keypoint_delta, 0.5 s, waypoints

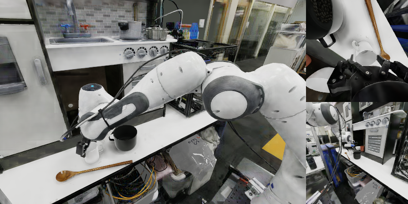R -287 555 512, -22 97 5, -23 0 -97, 87. Camera 540, 2 49 87, 100 -4 0

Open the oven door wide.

R589393524481507471435468509
